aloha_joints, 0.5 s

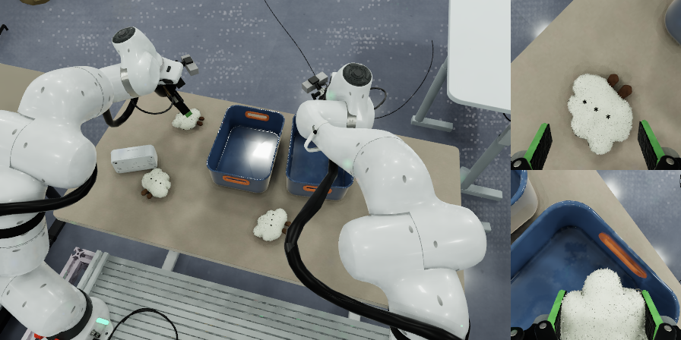R joints 33 29 -14 -93 13 141 -36, 711 -133 105, 34 15 -93, 75 -64 17, 77. L joints -19 21 19 -104 -29 135 62, 693 347 81, 25 -23 -94, -68 -74 0, 89. Camera -109 -130 1016, 54 15 -83, 27 -96 0
[-0.326, 0.365, 0.336, -1.820, -0.504, 2.364, 1.077, 1.00, 0.579, 0.500, -0.244, -1.628, 0.219, 2.455, -0.629, 0.86]

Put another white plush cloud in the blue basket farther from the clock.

[-0.326, 0.365, 0.336, -1.820, -0.504, 2.364, 1.077, 1.00, 0.574, 0.514, -0.238, -1.631, 0.221, 2.474, -0.628, 0.41]
